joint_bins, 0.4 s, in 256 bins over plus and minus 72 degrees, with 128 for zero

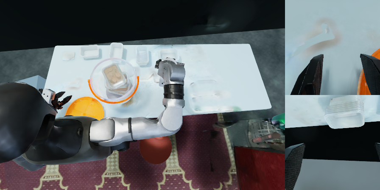R joints -1 -93 -19 8 -69 -61 29, 271 -394 200, 53 -30 -80, 36 93 -11, 81. L joints 16 17 12 -37 0 41 -47, 219 138 60, 67 -49 -56, -54 -83 9, 43. Camera -17 -239 764, 27 -2 -96, -9 -100 0

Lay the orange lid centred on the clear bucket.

128 128 128 128 128 128 128 255 149 133 112 118 164 101 156 255
